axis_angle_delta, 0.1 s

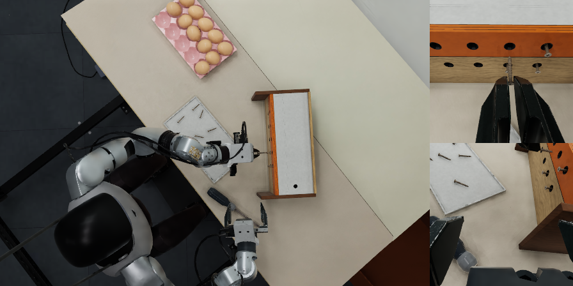R 282 -163 113, 50 71 -49, 85 -50 16, 82. L 390 -56 107, 73 -44 -52, -51 -86 0, 5. Camera 288 -3 1221, 2 3 -100, 83 -56 0

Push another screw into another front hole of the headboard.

left position: 1.2 -0.5 0.0; rotation: 0.52 0.85 -0.03 1.9; gripper: 0.0
